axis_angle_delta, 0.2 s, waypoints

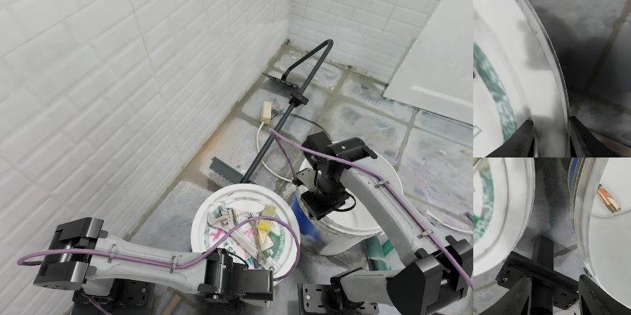R 184 -233 380, -7 -4 -100, 54 -84 -1, 34. L 8 -30 289, 10 -17 -98, -98 14 -13, 24. Camera -108 -19 1077, 55 1 -84, 4 -100 2

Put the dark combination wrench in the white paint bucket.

right position: -2.1 6.9 -0.8; rotation: 0.10 -0.37 -0.92 9.7; gripper: 3.3
left position: 0.0 0.0 0.0; rotation: 0.68 -0.71 -0.19 0.2; gripper: 0.0
